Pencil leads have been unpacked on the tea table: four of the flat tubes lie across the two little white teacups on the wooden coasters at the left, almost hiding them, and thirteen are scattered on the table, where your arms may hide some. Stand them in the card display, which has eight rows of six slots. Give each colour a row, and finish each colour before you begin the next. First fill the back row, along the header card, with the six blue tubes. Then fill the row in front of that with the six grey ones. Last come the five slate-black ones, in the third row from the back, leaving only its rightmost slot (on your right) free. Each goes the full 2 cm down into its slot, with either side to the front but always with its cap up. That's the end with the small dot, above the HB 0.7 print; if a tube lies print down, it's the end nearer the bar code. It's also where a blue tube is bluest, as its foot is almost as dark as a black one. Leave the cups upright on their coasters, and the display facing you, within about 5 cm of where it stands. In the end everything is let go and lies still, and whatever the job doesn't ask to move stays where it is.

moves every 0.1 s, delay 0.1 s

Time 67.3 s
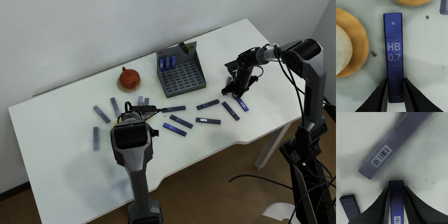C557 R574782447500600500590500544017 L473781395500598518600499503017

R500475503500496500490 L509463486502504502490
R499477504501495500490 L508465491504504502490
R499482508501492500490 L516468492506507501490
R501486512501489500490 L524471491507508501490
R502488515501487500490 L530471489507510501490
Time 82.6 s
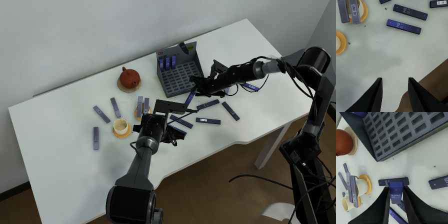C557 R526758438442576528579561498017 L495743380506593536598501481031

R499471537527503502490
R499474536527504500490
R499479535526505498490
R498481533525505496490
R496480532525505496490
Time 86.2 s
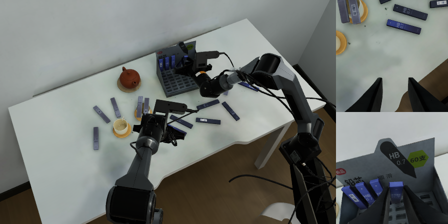C557 R519755477463528589592523532017 L495743380506593536598501481031

R499498500
hold
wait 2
R500502503501501500490
R499503507
R499507507
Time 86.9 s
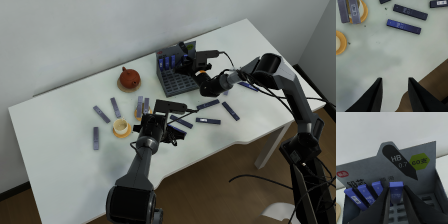C557 R518753478462526589592524532017 L495743380506593536598501481031

R500513505500501498490
R500517501499501497490
R501517499499501497490
R502514498499501497490
R503513497499500497490
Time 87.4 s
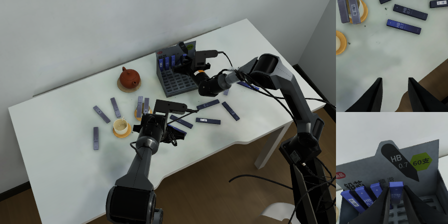C557 R517755479462526589592524532017 L495743380506593536598501481031

R503510496499500497490
R502509494
R503509493499500497490
R504509493499500497490
R505508492499500497490
R506506491499500497490
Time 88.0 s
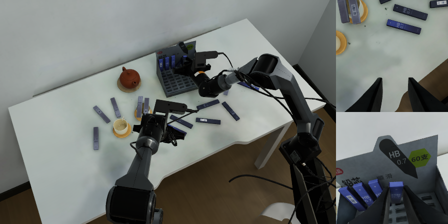C557 R518756479463527589592523532017 L495743380506593536598501481031

R508506493499500497490
R509506497499501497490
R509506499499501497490
R509506501499502498490
R509509500498501496490
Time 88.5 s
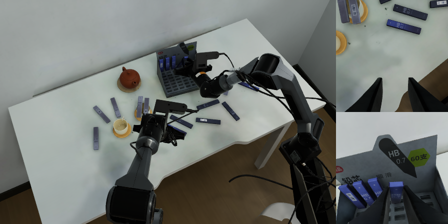C557 R519756478463528588592522532017 L495743380506593536598501481031

R509512499497501494490
R507511499496500493490
R504510499495500492490
R502511499494499492490
R500509500494499492490
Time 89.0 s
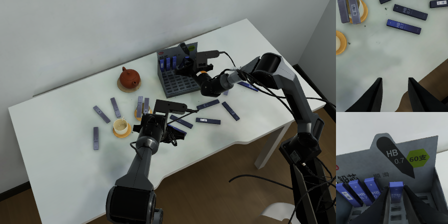C557 R520757478464532588593518532017 L495743380506593536598501481031

R500508500494499493490
R500508500494498493490
R500505501495499495490
R500502502496499496490
R500503501498499497490
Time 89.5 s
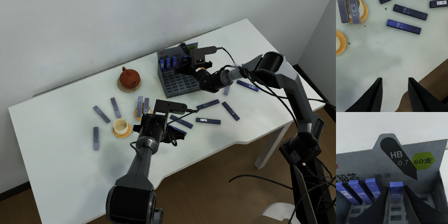C557 R519757479465539585594514533017 L495743380506593536598501481031

R501503501
R501504500
R501503500
R501503500
R501503500
R501503500
R501503500
